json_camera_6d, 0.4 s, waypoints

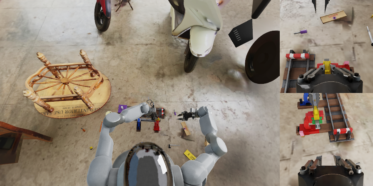R 380 247 1438, -56 30 78, 17 -87 46, 31. L 179 257 1443, 50 43 75, -5 88 -47, 12. Camera 1541, -1 -47 -88
{"right": {"position": [0.380, 0.247, 1.438], "rotation": [-0.813, -0.389, -0.432, 0.173, -0.871, 0.459], "gripper": 0.031}, "left": {"position": [0.179, 0.257, 1.443], "rotation": [0.863, -0.193, -0.467, -0.054, 0.883, -0.466], "gripper": 0.012}}

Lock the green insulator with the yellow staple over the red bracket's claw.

{"right": {"position": [0.380, 0.247, 1.438], "rotation": [-0.814, -0.388, -0.433, 0.172, -0.872, 0.459], "gripper": 0.032}, "left": {"position": [0.178, 0.259, 1.443], "rotation": [0.863, -0.193, -0.467, -0.053, 0.884, -0.464], "gripper": 0.027}}
